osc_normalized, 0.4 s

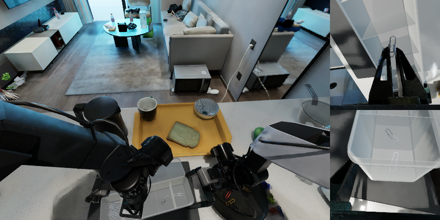R 298 -34 33, -20 91 -37, 98 22 1, 79. L 267 104 104, 2 -2 -100, 100 -9 2, 7. Camera 170 37 573, 68 -1 -74, 0 -100 0

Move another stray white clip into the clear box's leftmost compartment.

[0.000, 0.000, 0.000, 0.000, 0.000, 0.000, -0.23, -0.133, 0.417, -0.081, 0.013, -0.008, 0.438, 1.00]
